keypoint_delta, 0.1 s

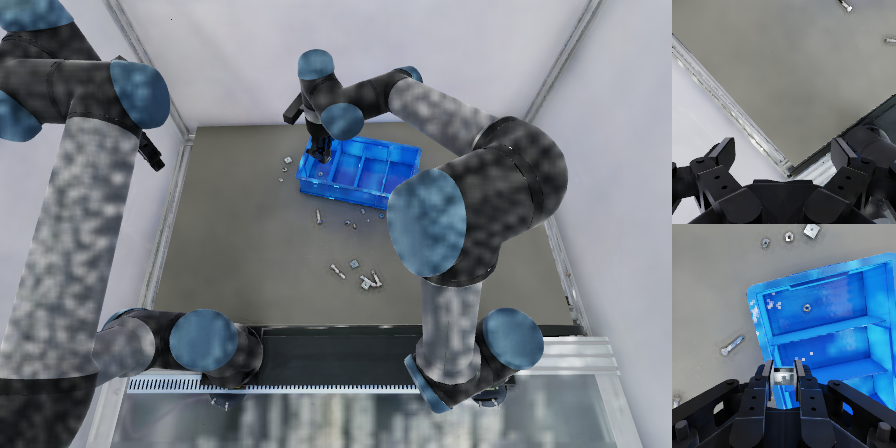R -60 789 650, 0 100 0, 47 0 88, 19. L -396 552 465, 2 100 1, 77 -1 -64, 85. Camera 967, -3 88 48, 100 4 0

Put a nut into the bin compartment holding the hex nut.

R495478540510499515490499484 L500500500
